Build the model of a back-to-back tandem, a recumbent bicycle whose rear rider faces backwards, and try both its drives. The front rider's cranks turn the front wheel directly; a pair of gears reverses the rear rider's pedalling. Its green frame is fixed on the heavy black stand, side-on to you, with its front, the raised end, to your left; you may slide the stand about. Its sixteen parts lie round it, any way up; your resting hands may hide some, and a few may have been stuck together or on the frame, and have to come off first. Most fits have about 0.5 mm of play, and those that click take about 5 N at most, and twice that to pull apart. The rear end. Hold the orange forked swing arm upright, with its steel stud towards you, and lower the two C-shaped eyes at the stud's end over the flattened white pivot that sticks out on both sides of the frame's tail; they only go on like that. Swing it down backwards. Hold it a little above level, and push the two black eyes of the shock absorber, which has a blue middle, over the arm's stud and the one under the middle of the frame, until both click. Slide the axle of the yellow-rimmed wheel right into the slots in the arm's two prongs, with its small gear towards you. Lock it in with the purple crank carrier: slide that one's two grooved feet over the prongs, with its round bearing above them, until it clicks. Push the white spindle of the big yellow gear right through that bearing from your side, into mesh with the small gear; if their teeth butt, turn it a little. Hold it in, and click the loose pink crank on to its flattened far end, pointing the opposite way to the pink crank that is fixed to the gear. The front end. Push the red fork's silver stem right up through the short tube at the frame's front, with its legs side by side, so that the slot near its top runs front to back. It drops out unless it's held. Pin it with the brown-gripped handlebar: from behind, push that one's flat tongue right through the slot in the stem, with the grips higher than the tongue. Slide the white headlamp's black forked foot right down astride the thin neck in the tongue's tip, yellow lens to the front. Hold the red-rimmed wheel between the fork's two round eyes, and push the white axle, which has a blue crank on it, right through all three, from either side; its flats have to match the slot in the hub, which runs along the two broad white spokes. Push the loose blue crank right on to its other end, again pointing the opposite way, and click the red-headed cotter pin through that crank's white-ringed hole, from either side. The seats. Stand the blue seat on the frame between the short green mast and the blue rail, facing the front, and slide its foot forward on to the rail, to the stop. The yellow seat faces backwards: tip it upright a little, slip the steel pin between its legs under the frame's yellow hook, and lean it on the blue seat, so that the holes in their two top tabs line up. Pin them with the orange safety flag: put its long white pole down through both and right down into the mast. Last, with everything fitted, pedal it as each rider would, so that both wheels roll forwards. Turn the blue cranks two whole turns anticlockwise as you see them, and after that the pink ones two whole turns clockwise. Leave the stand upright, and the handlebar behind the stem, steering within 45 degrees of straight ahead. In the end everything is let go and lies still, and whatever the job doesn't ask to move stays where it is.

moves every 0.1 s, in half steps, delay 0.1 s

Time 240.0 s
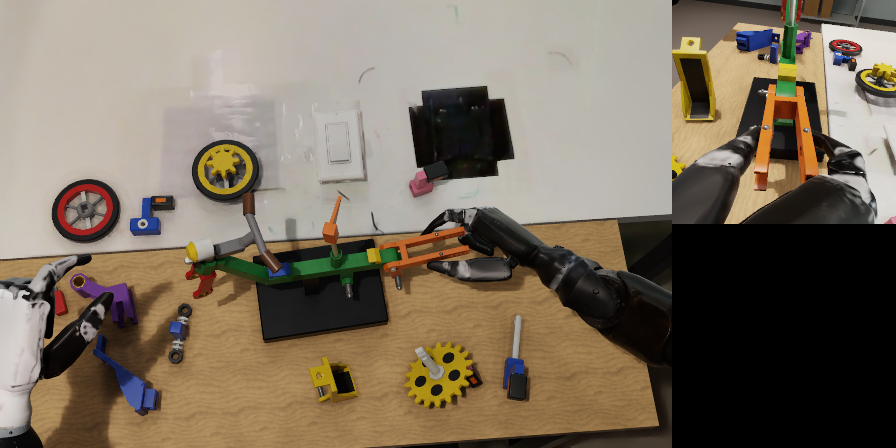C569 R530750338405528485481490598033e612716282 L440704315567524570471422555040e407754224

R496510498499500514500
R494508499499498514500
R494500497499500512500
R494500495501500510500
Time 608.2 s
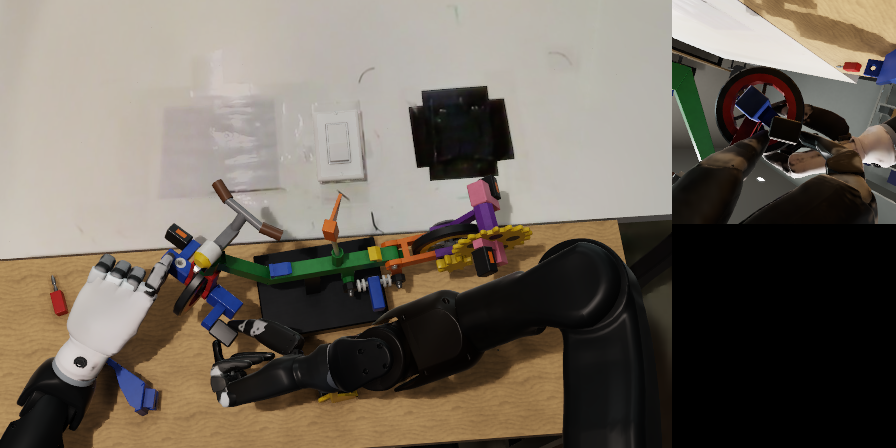C569 R468747309433532567441531426022e560690307 L450746333547535581534408520021e400743239

L506500497
L506500497
L506500497
L506500497
L506500499
L504500498
L504500498
L504500498
L504500498
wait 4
L496496502502502496490
R498498500500498500490 L490492503505500492490
L492494503503500494529
L494498503500498498529
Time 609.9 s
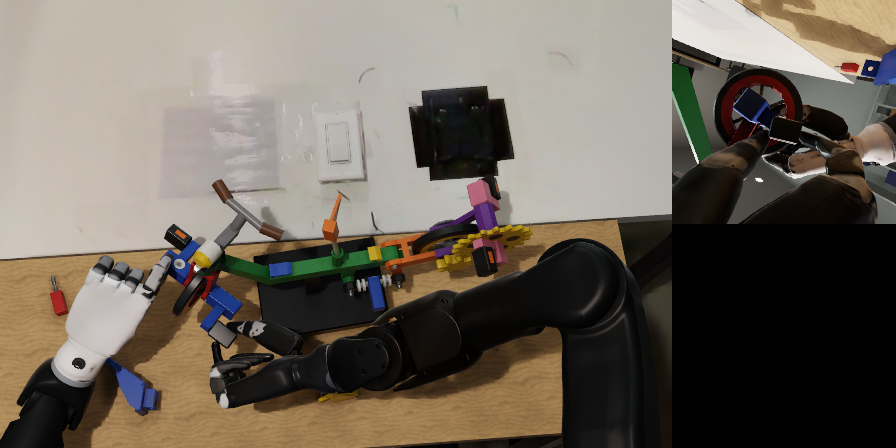C569 R467747309433532566441531425022e560690307 L450746332549532581532407518022e401743239

L494498503500498500517
R501502494 L483500510500494502505
R501502494 L479502510500492502500
R501502494 L479502510500492502500
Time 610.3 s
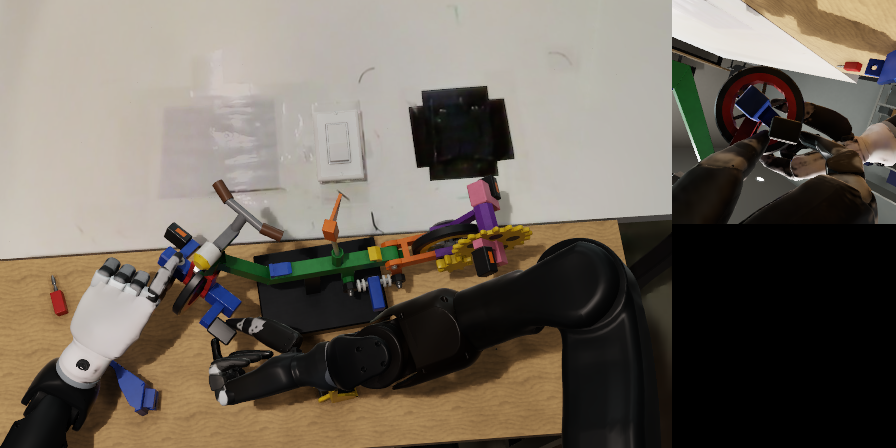C569 R467747310433532567441532426022e560690307 L452745331552532579531407517037e401743239

R501502494 L483500508
R500502496 L487500507
R500502496 L494500503
L496500502
hold
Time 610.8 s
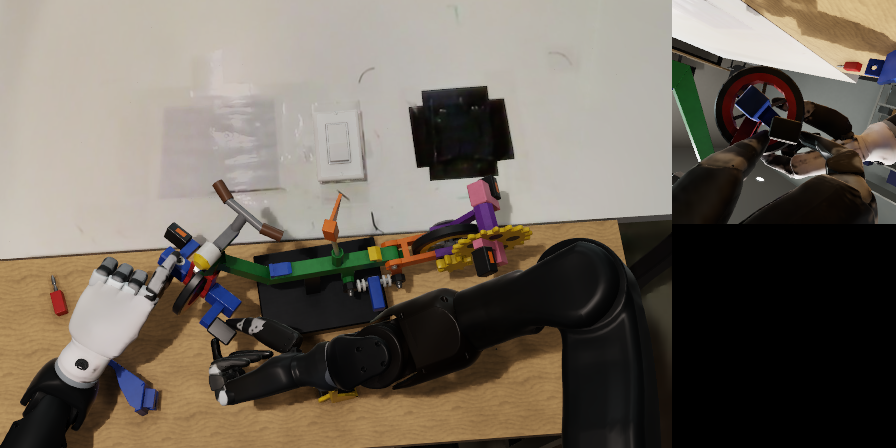C569 R467747310433532567441532426022e560690307 L451746332551532580531407518037e401743239

L486490479
L472482457
L453484445501498510500
L443496444500496520500
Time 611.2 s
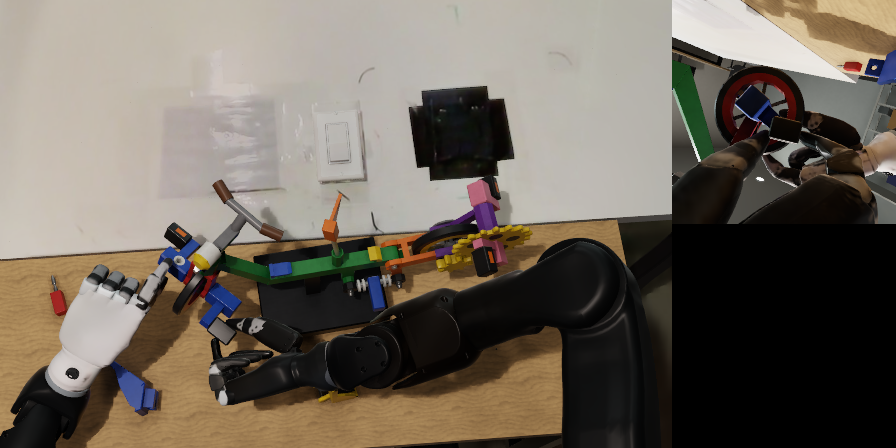C569 R467747310433532567441532426022e560690307 L447743326550532580533407516037e397741234

L457498462500498516500
L463506470500498524500
L463512468499498534500e470468461
L464520473496496540500e473468465
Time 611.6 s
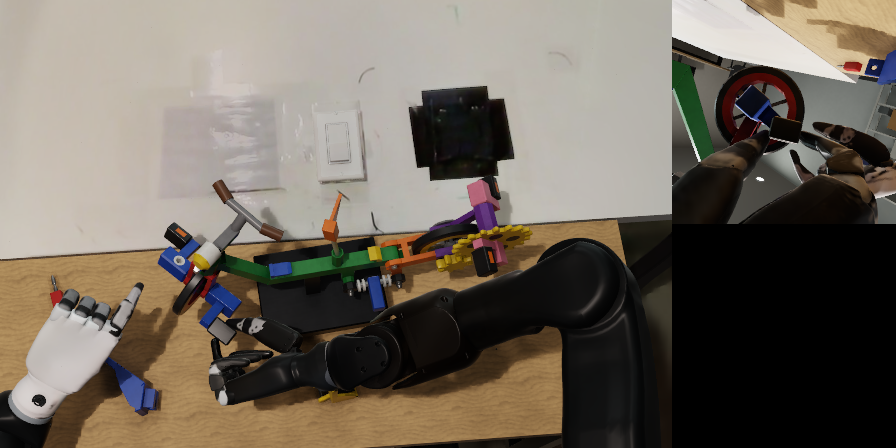C569 R467747310433532567441532426022e560690307 L440743320544538582546412516037e390735227

L463526483496494540500
L468532495494496538500
L469538505492494537500
Re506510501 L463542509492492539496
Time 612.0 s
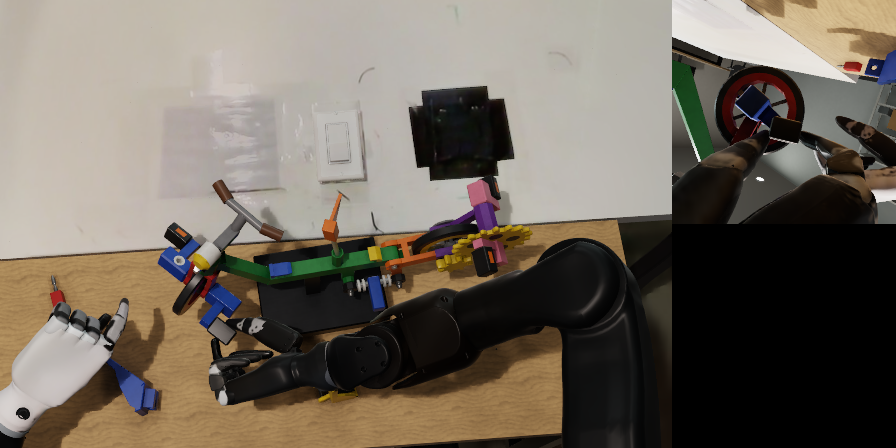C569 R467747310433532567441532426022e560690307 L433751318526552581569431522037e386729223

Re506510501 L459540510492494537500
L451540509490494537500
L445542509488494537500
L443542503486494539500
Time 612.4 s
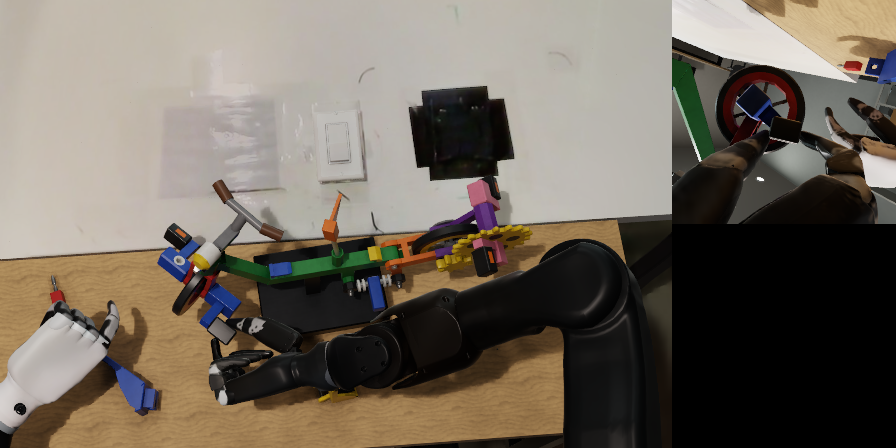C569 R467747310433532567441531426022e561691307 L424759319507561579583453529037e383724224

L450538501489496535500
L468522501494498522500
L474520502494498522500
L474524502494500524500
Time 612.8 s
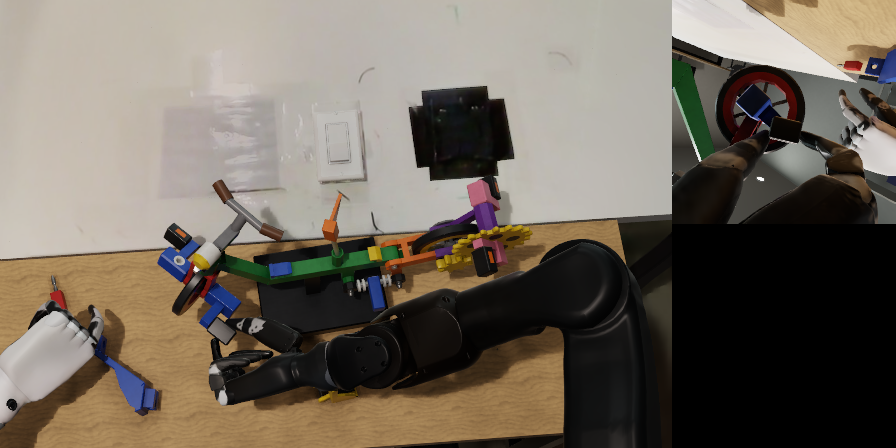C569 R467747310433532567441531426022e561691307 L416766320493566575590472534037e382721225

L476522502496500522500
L482516502497498516500
L488512503497500514500
L489512505499500516500
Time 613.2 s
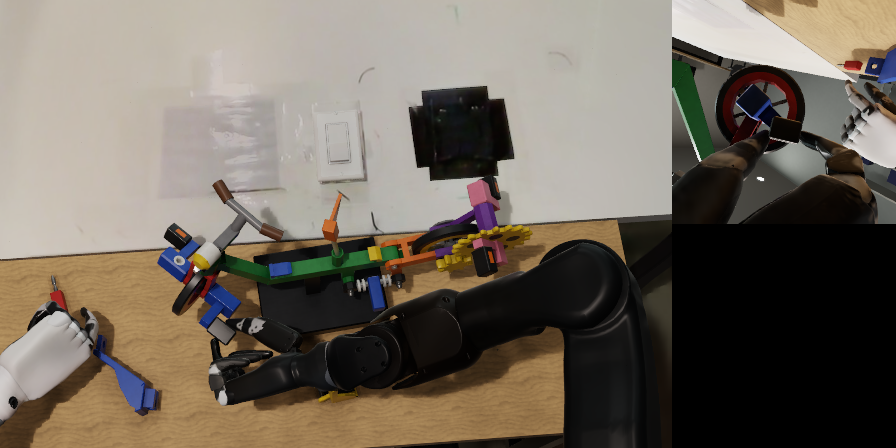C569 R467747310433532567441531426022e561691307 L413769320485566574593484534037e382720226

L489512507499500514500
L493512505499500512500
L491512505499500514500
L493510505499500514500
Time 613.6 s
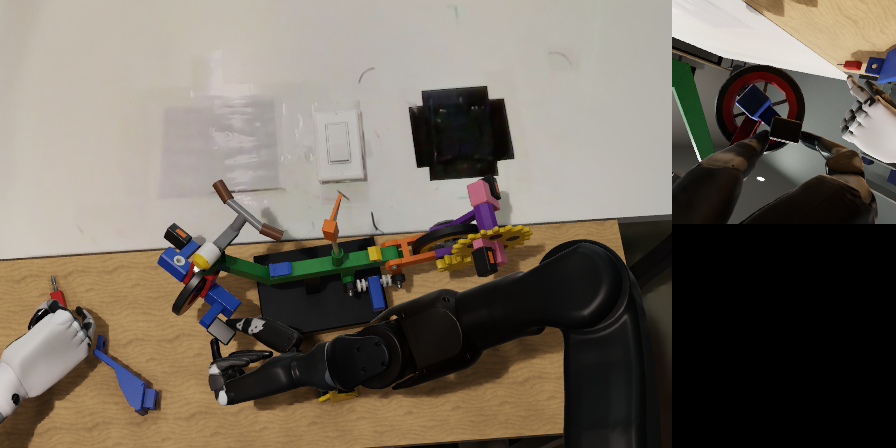C569 R467747310433532567441531426022e561691307 L410771321478564573593492535037e382720227

L498506504499500508500
hold
hold
hold
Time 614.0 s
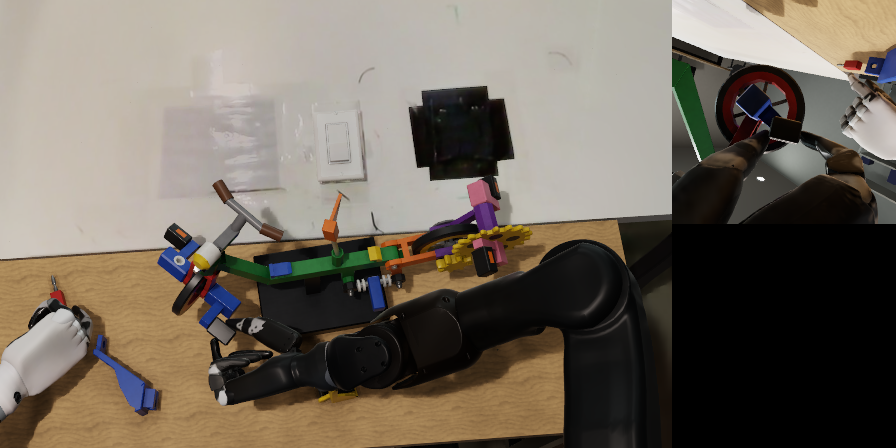C569 R467747310433532567441531426022e561691307 L409772322475563573593497535037e382720228

L497512510
L494520518
L496520520
L498516518
L499512516
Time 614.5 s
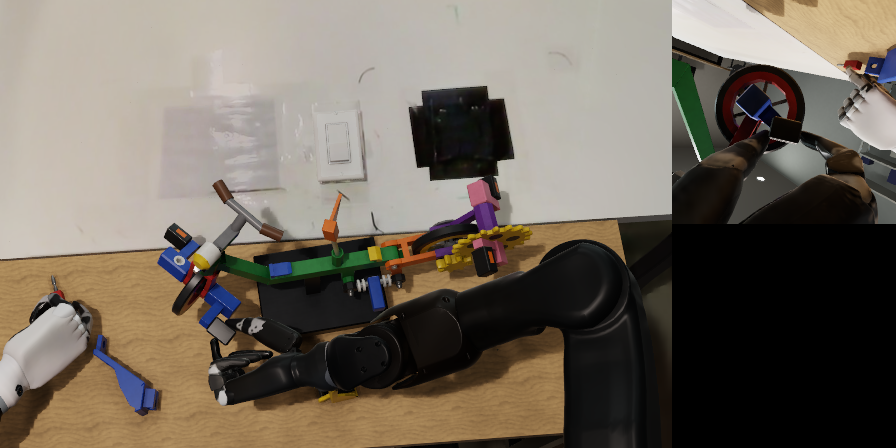C569 R467747310433532567441531426022e561691307 L407775324474564573593498536037e383722231

L497510512
L497508512
L497508512
L499510512
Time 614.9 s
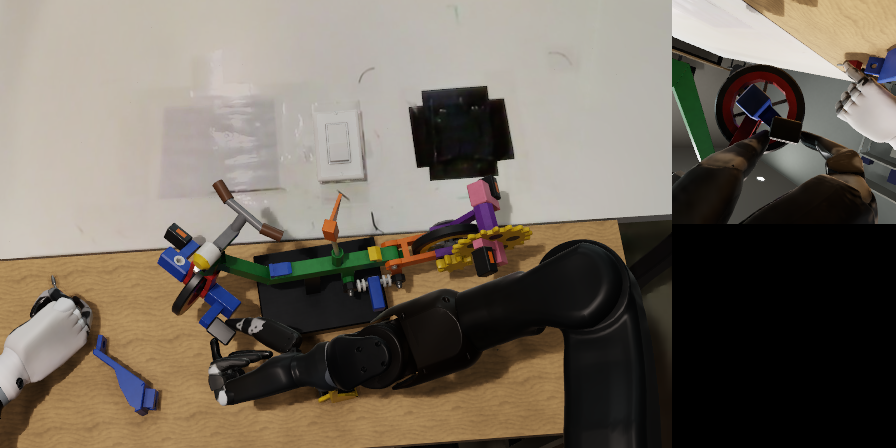C569 R467747310433532567441531426022e561691307 L406778327474564572593498536037e385723233

L501508508
L502502504500502498463
L502502500498502500463
L502502500500500500492
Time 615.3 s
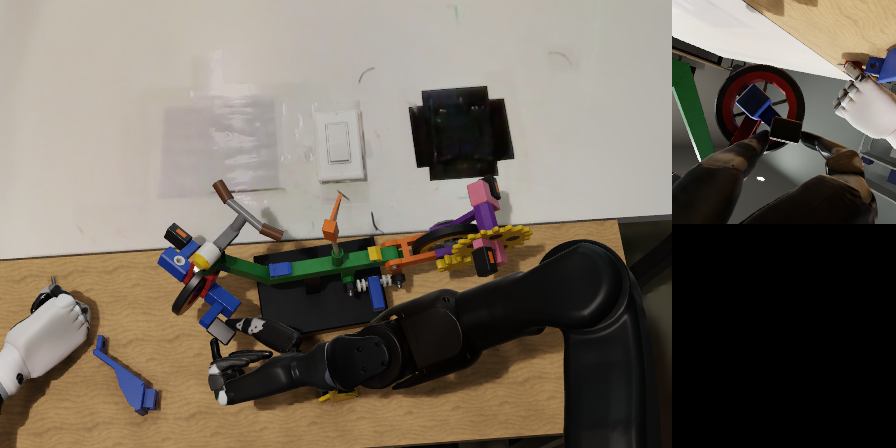C569 R467747310433532567441531426022e561691307 L406778328475564573594497535014e386724234

L502500502500500500492
L500500500500500500492
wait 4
R492506497498512500490 L500472500
R482512494494526499490 L500446500
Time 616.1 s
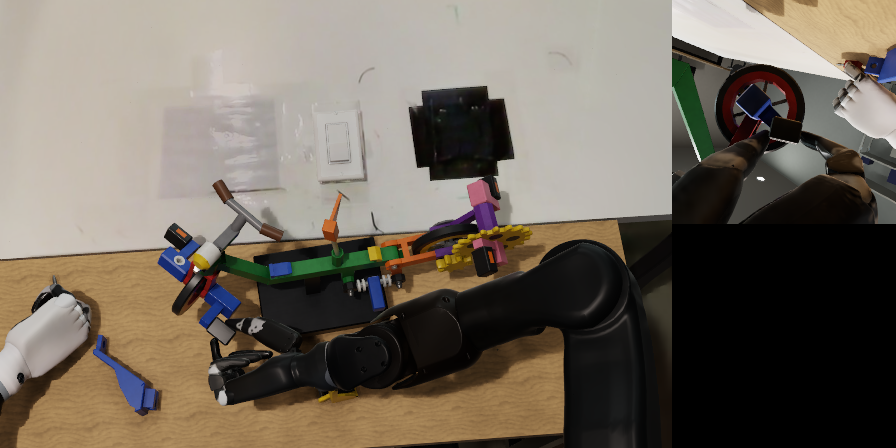C569 R467746310434531568439531427022e559692306 L408778328475564572594497535014e385723234

R478518494492532497490 L506428497501494486492
R478520494492530497490 L504420496504486474492
R480518496492530497490 L517436490503484470492
R482520498492530497490 L526454482497484470492
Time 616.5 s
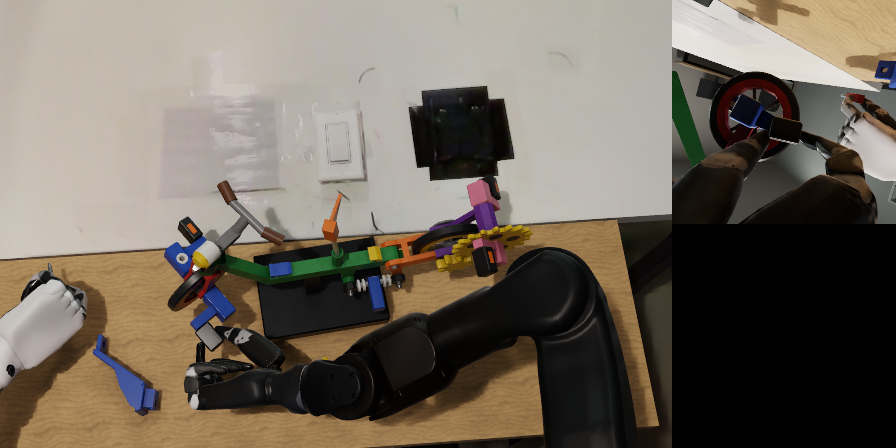C569 R462749308450536579425528440022e552696306 L410762329480566573589482542014e382719231

R488514499496518498490 L534468479493486469492e490486481
R496510500498506498490 L538472479491486469492e491486485
R500506502 L542476484489486469492
R502504502 L547480486487488469492
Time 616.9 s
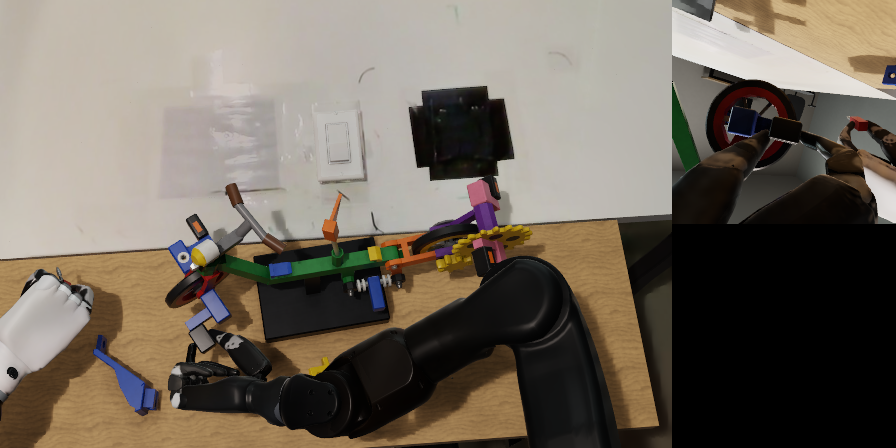C569 R461750308456538582421527445022e548698305 L418757325489575565578466552014e381717228

R502504502 L549480493487488469492
R504504504 L549480497487486471492
R504504502 L552480501483486470492
R502504502 L556476503481488470492
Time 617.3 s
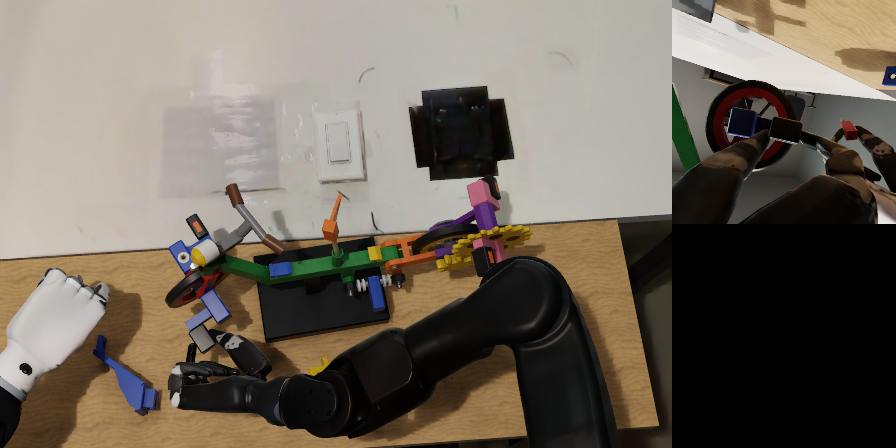C569 R461750308457538582421527445022e548698305 L426755323499584554563459565014e382719229

Re494490499 L553466511481488472492
Re494490501 L551456517483488472492
L546446520483490472492
R498496500 L546440520480490474492
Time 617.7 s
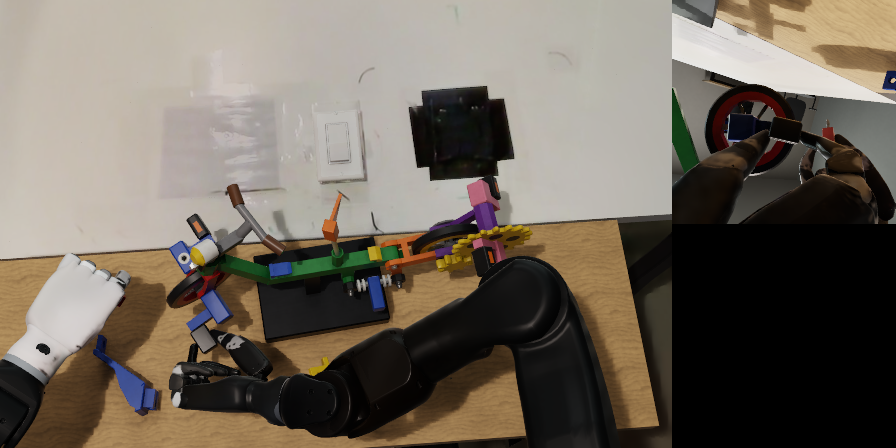C569 R461751308457539582421527446022e548698305 L434750324510590542550459576014e384720234

L540432520480492474492
L541428518481494472492
L535430515481496472492
L533434511483498470492
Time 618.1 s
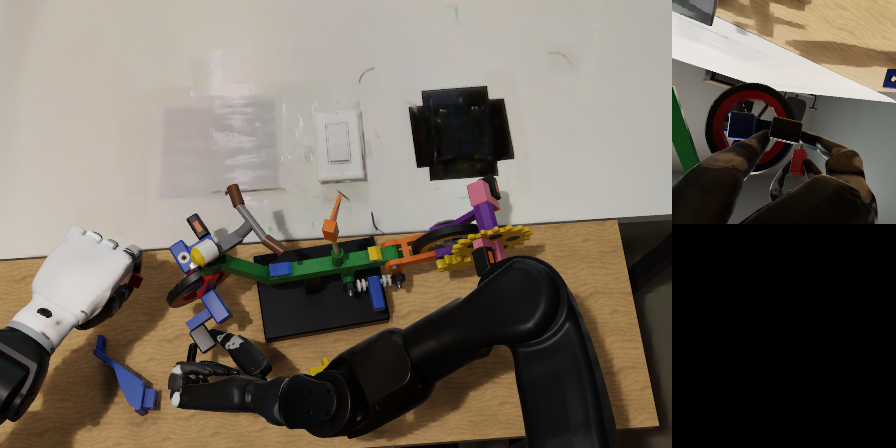C569 R461751308457539582421527446022e548698305 L442739326527593527537465586014e386718242

L517458510492500483492
L513468507492500481492
L520470502486500473492
L514476503492500481492
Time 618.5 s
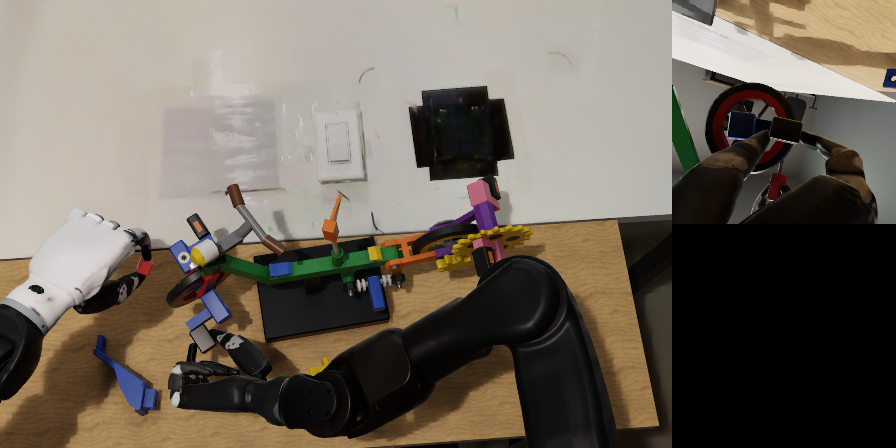C569 R461751308457539582421527446022e548697305 L447731327542589518531467589014e387717246

L514484503492500479492
L518486502489500469492e516528505
L512492503492500479492e514526503
L510504503492498477492
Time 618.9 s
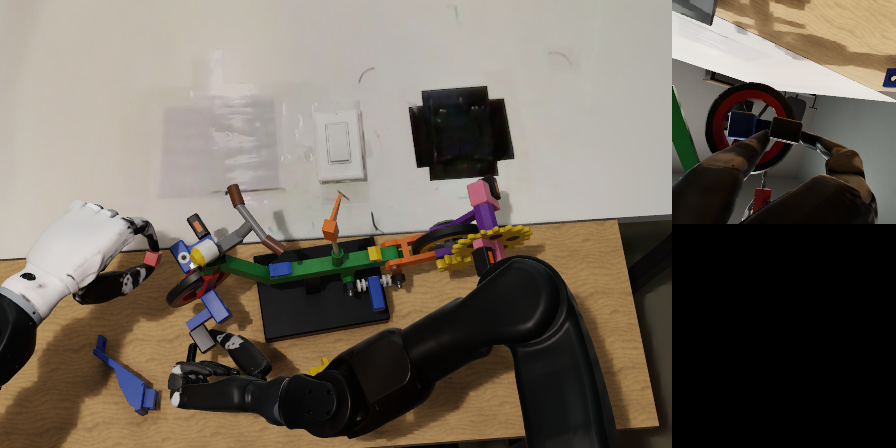C569 R461751308457539582421527446022e548697305 L450727328557581513526468591014e389720247

L514508501489498469492
L510510503492498477492
L506512503494498483492
L506510503496498480492
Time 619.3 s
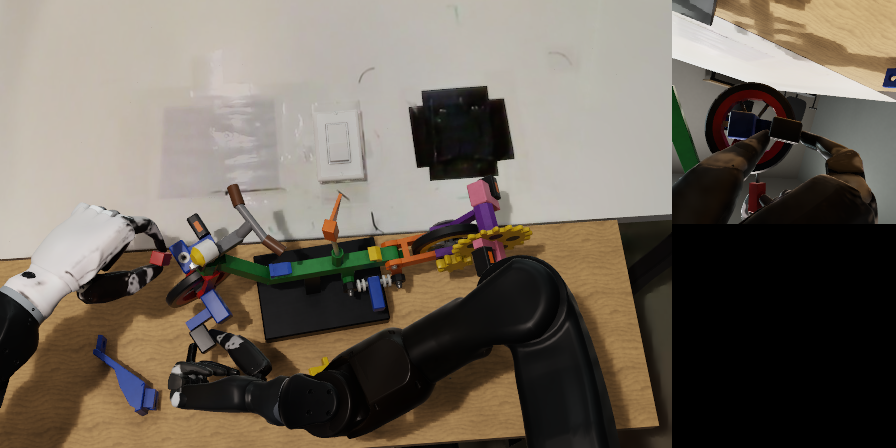C569 R461751308457539582421527446022e548697305 L452728328567573509520470593014e391724247

L506514505494496477492
L504516502494496481492
L502508500497498490492
hold
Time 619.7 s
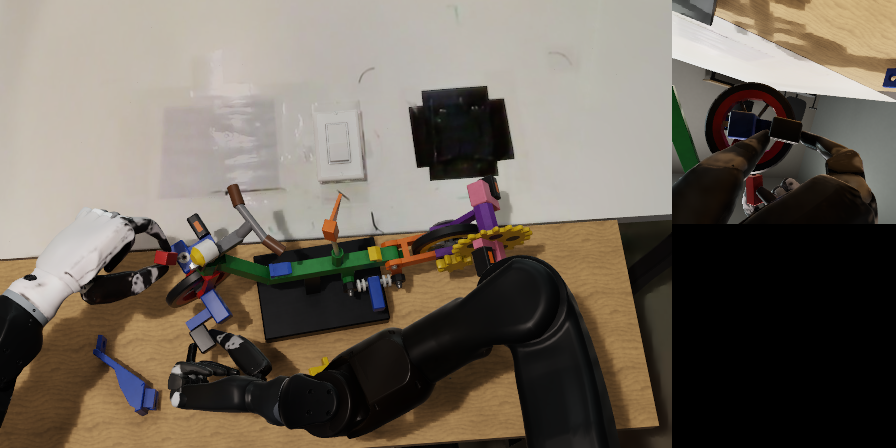C569 R461751308457539582421527446022e548697305 L453731329576565508515471594014e393728246

hold
hold
L506500505493500507492
L509502509487498515492
L511498511484498519492
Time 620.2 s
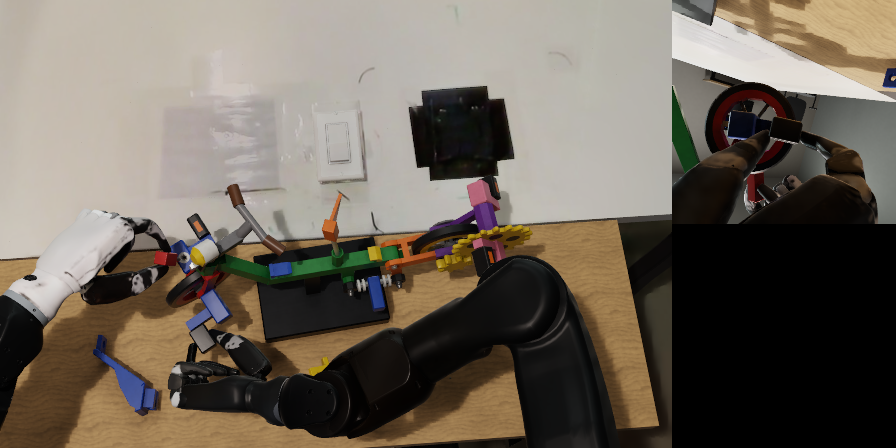C569 R461751308457539582421527446022e548697305 L453731329575566507514474596014e393728247

L513492511486500521492
L509498509491500515492
L507500507497500508492
L504504504
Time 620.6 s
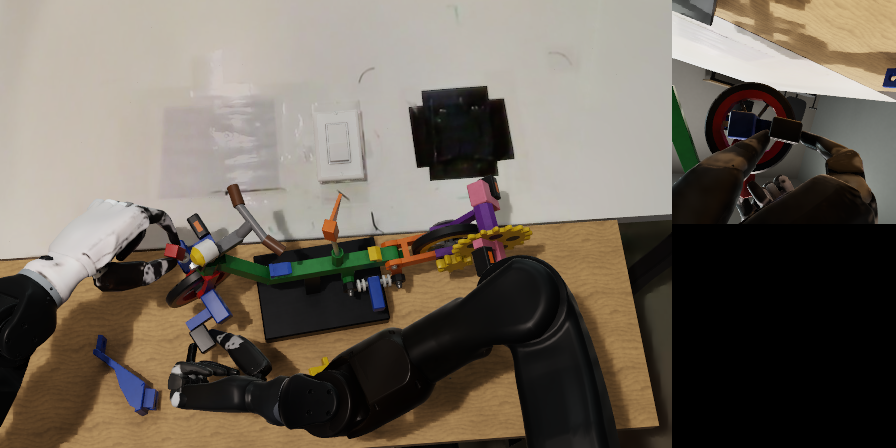C569 R461751308457539582421527446022e548697305 L455731331568573501515484598014e394723253

hold
hold
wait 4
L498504500498500504492
L498508500
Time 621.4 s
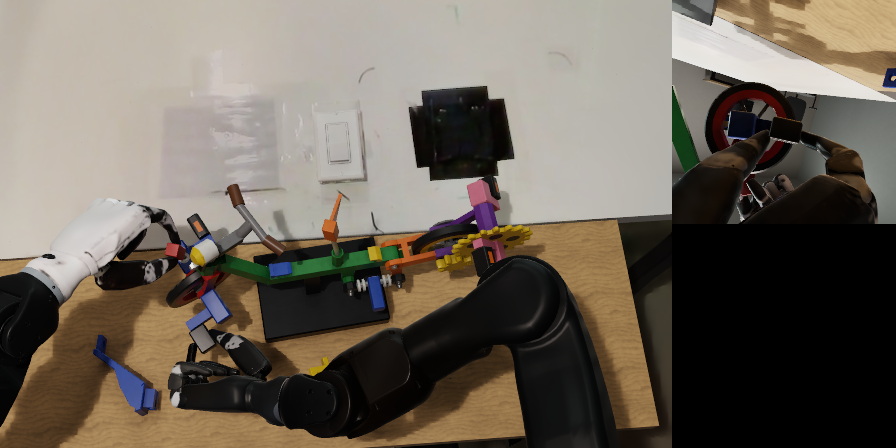C569 R461751308457539582421527446022e548697305 L455732331566575501516485598014e394723253

L500504500
hold
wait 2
L498506502502500502492
L498510504
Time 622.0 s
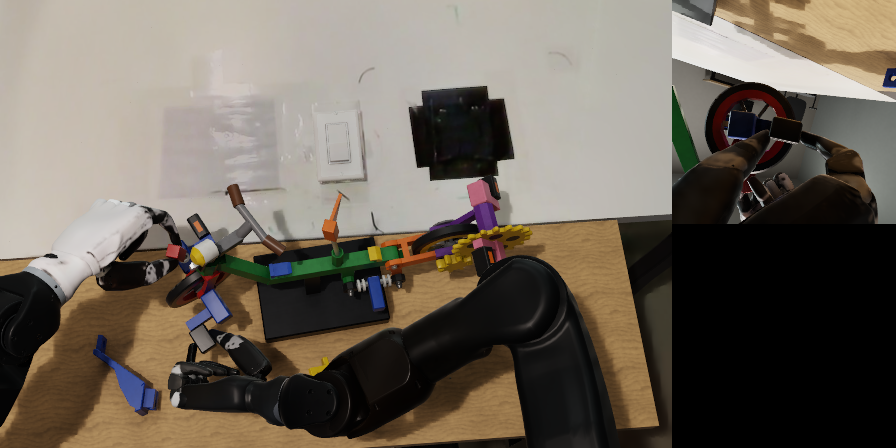C569 R461751308457539582421527446022e548697305 L455733331565576500516486598014e394722254

L500514502
L502514502
L502510500
L502506500
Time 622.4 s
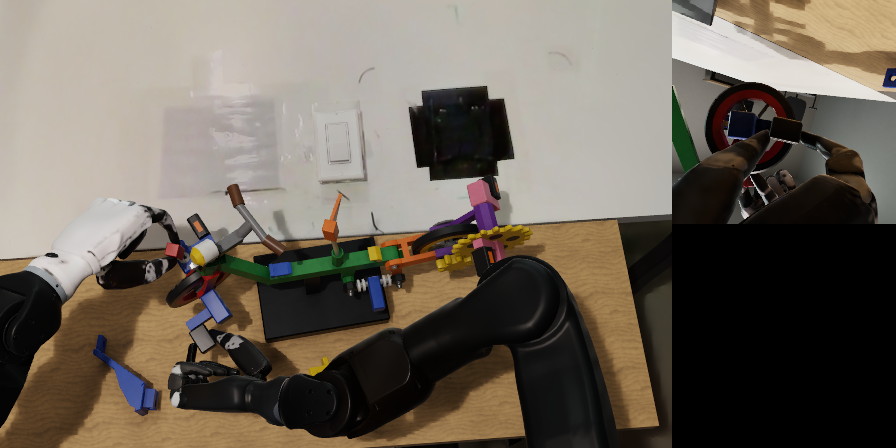C569 R461751308457539582421527446022e548697305 L455735332564577501516486598014e394723254

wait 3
L502500500
L504502498
L504502496
L506500497
L502504500
